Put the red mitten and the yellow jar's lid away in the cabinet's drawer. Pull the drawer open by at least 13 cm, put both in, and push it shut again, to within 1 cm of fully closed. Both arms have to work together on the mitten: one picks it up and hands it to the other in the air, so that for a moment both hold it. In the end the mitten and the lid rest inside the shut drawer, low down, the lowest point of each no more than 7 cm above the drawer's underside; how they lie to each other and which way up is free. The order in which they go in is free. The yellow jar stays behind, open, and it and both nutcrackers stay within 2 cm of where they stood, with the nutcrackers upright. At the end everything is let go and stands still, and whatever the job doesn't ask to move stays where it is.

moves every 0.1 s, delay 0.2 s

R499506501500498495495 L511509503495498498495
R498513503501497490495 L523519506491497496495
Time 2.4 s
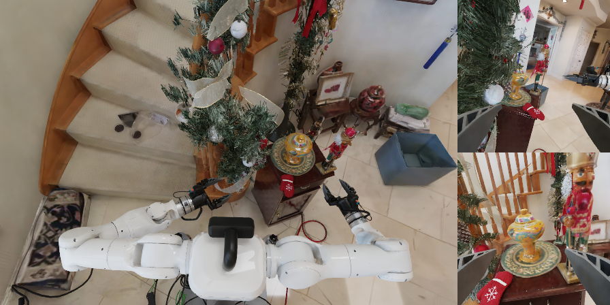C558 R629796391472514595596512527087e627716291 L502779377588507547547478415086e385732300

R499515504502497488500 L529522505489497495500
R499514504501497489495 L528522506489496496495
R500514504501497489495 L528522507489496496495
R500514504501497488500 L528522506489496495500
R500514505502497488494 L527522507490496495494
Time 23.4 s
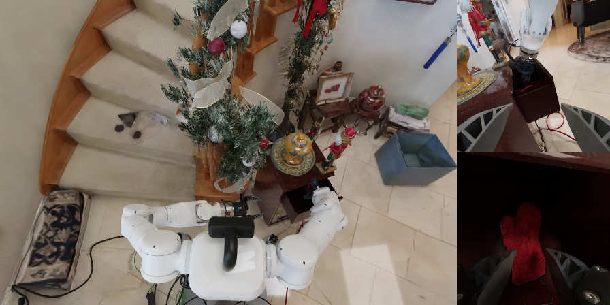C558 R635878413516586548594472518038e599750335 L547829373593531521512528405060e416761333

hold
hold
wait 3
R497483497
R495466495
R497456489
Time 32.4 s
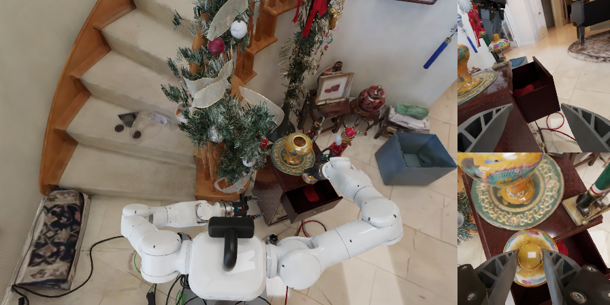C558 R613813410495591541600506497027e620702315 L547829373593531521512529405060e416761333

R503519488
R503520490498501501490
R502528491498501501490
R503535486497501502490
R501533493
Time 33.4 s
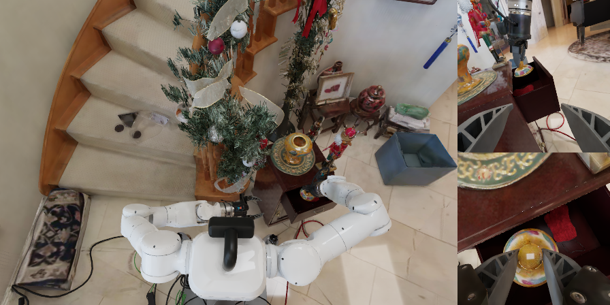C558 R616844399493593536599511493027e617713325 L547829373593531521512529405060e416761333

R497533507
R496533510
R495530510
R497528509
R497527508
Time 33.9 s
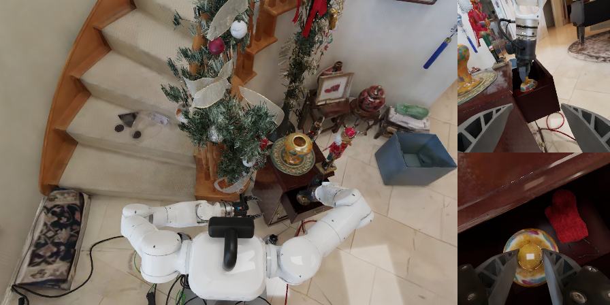C558 R615862400492593535599511493027e610726334 L547829373593531521512529405060e416761333

R497524507e482525510
R496516508e486518508
R498513504
R499513501
R498512501
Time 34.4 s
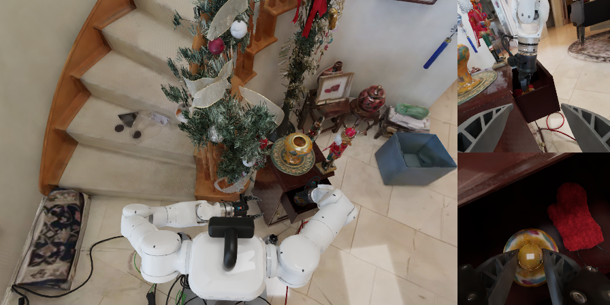C558 R615874403493593536599511493027e603737338 L547829373593531521512529405060e416761333

R497509502
R498507501
R498507500
R498507500
R497507500
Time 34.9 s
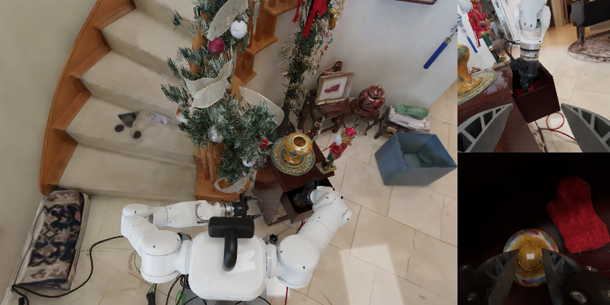C558 R615878403493593536599510493027e600743338 L547829373593531521512529405060e416761333

R497506501
R497504500500501501519
R497502500499501501518
R498501500499500500516
R498501500
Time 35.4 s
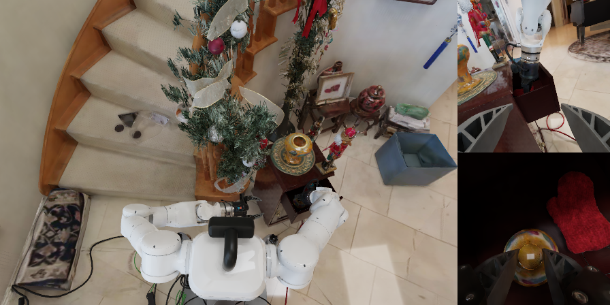C558 R615881403493593536599511493036e599746338 L547829373593531521512529405060e416761333

R498501499
R498501499
hold
hold
hold
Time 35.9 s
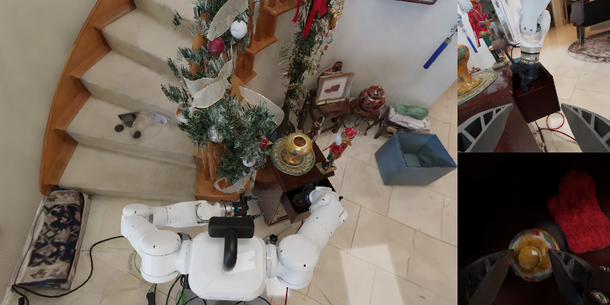C558 R614881403493593535599511493044e599745338 L547829373593531521512529405060e416761333

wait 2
R500485499
R500470499
R503459493
R503460482500500501500
R503458476502498500500
R503458471503496499500
R502462465505492499500
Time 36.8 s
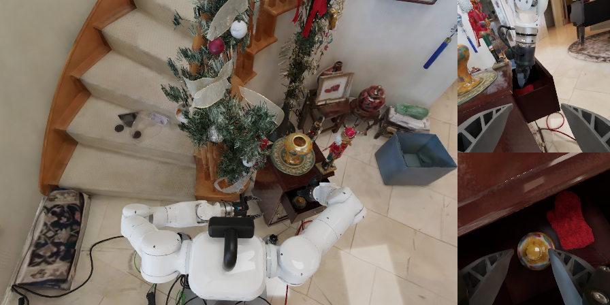C558 R615863402493592537599510495044e609727335 L547829373593531521512529405060e416761333

R501467462507490498500
R501481458508490498500e520479460
R499492457509490499500e515489465
R501500461505493499500
R500508464506494500500
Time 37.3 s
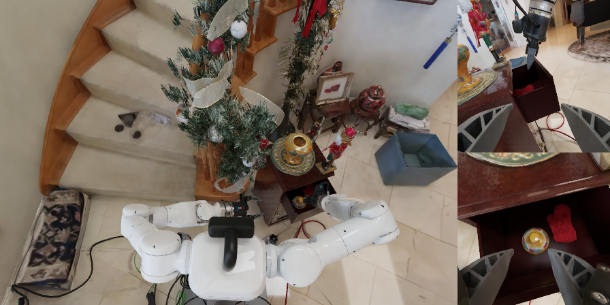C558 R615845388490586549599504513044e621710316 L547829373593531521512529405060e416761333

R500512467509492501500
R502515466506494501500
R502523478507495501500
R501528489510494502500
R503518497507497502500
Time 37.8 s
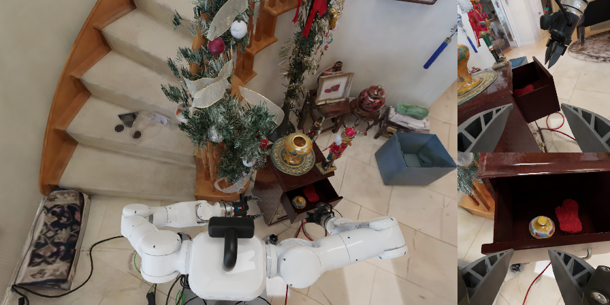C558 R615850372483579558596501527044e624714307 L547829373593531521512529405060e416761333

R501507509506498501500
R496516512508497502500
R495530508508495502500
R494519512505496501500
R492509523503498501500
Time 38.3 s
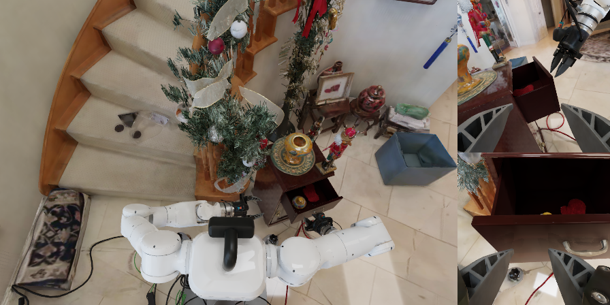C558 R615861370477571567595501532044e622728311 L547829373593531521512529405060e416761333

R490507529
R485506533
R484500538e493506509
R486497533e495505506
R487497534
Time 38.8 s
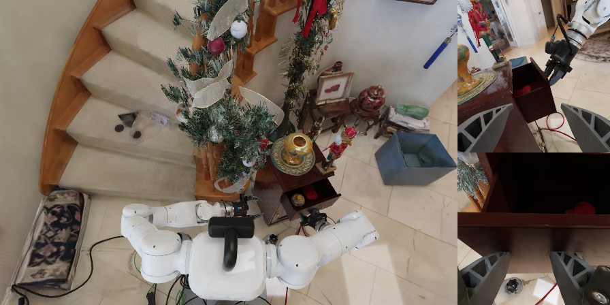C558 R610867381475569568594500535044e617738319 L547829373593531521512529405060e416761333

R487499534
R486497535
R486496535
R487497533
R488496531
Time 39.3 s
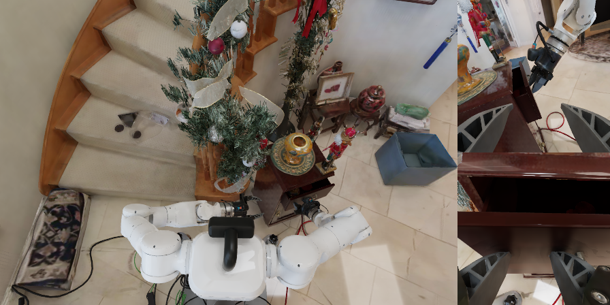C558 R605867396475568568594500535044e613740324 L547829373593531521512529405060e416761333

R491496522
R493497518
R494498516
R494498516
R495498512
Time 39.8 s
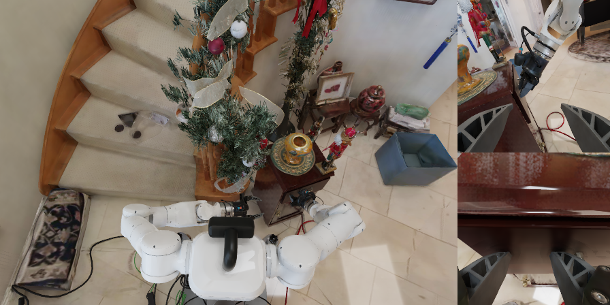C558 R601867406474568569594500535044e610741329 L547829373593531521512529405060e416761333

R496499509
R496499508
R496499508
R497499508
R497499508
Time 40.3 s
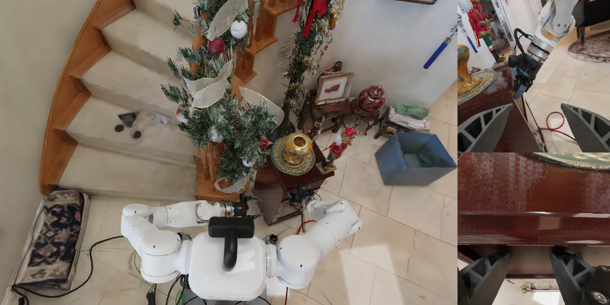C558 R599866411474568569594500535044e608742330 L547829373593531521512529405060e416761333

R497499506
R498499504
R498498504
R498498504
R498498504
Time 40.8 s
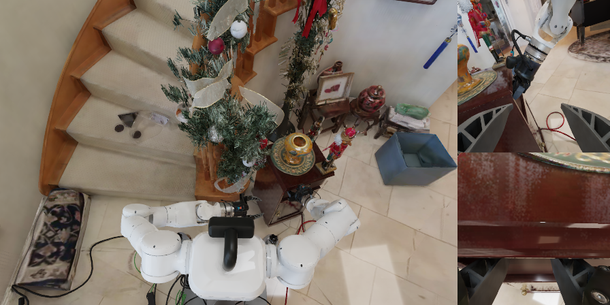C558 R599867413474568569594500535044e608742331 L547829373593531521512529405060e416761333

R498497504
R498497503
R498497504
R499497504
R503488494
R507479485
R513477474501500500512
R514480465499500500512
R515478463499501500521
R516476464499501500515
R510488474499501500508
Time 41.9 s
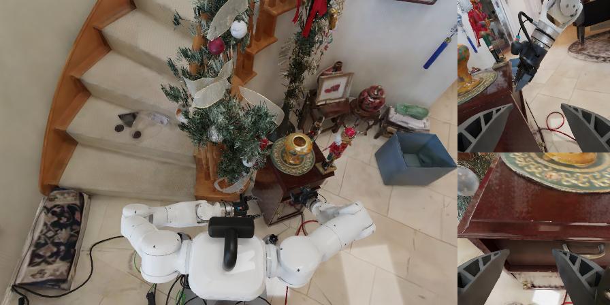C558 R602855404473566570593500536059e615732325 L547829373593531521512529405060e416761333

R505499488
R500502496
hold
hold
hold
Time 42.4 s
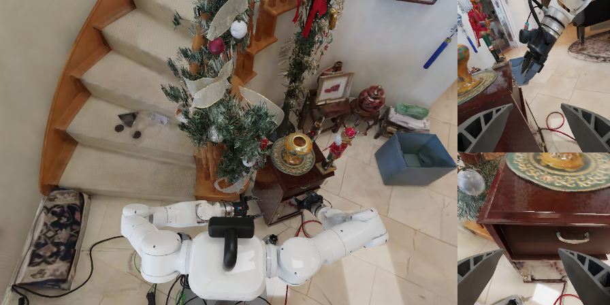C558 R604851396474567570594500535069e620726318 L547829373593531521512529405060e416761333

hold
hold
hold
hold
hold
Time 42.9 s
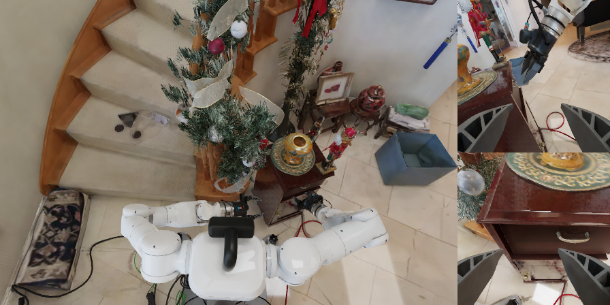C558 R605851396474567570594500535069e620726318 L547829373593531521512529405060e416761333

hold
hold
hold
hold
hold
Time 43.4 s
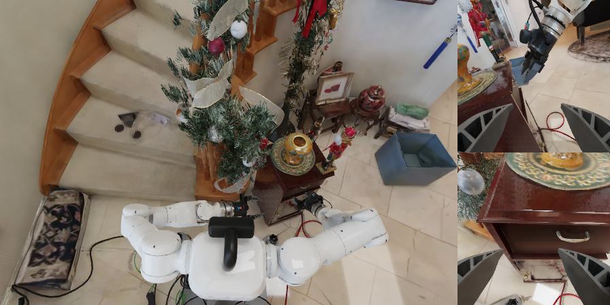C558 R605851396474567570594500535069e620726318 L547829373593531521512529405060e416761333

done
